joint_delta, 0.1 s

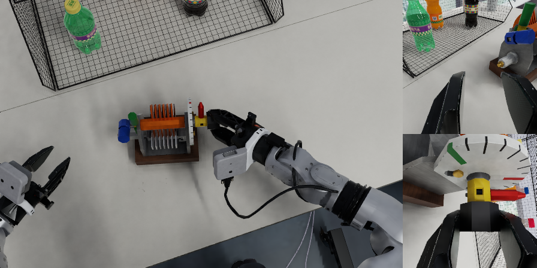R joints -53 -58 56 -8 0 5 7, 371 -50 110, 69 65 -32, 46 -5 89, 32. L joints -20 73 -20 21 -68 -8 -49, 347 231 125, 72 -66 -20, -68 -74 0, 33. Camera 87 22 917, 31 -5 -95, -17 -99 0

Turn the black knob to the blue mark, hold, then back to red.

R500500500500499500499468 L500500500500500500500499
